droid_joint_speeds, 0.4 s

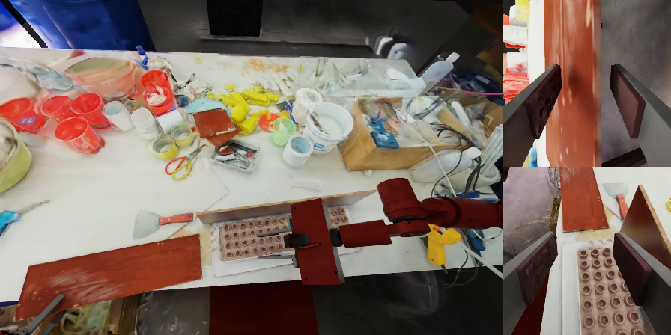R joints -4 80 9 -97 90 48 -4, 296 67 224, 0 78 -63, 100 0 0, 45. L joints -67 -72 3 -92 -90 104 156, 187 657 0, 84 -28 -46, -49 -6 -87, 39. Camera 257 136 739, 45 -9 -89, -6 -100 7

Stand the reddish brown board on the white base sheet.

[0.00, 0.00, 0.00, 0.00, 0.00, 0.00, 0.00, 0.52, 0.00, 0.01, -0.01, 0.01, -0.02, -0.01, 0.02, 1.00]
